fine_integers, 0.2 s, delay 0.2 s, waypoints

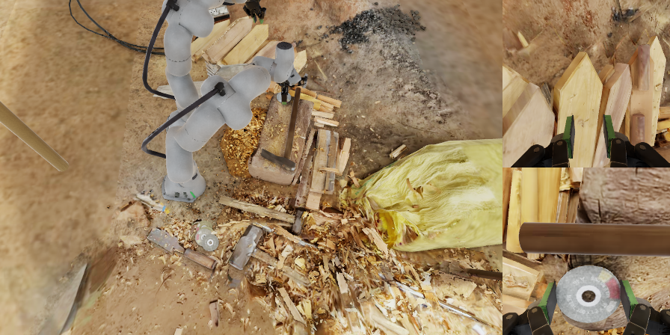R 517 227 150, 10 -6 -99, -20 -98 3, 77. L 405 674 282, 29 7 -95, 81 -56 21, 37. Camera 260 -875 1524, 3 45 -89, 100 -7 0
51694,22682,14964,30760,-3089,1656,7716,40537,67444,28239,26640,14399,4500,3679

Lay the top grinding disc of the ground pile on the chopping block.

51718,22746,14994,30776,-3265,1692,6853,40456,67410,28253,26718,14408,4471,3647
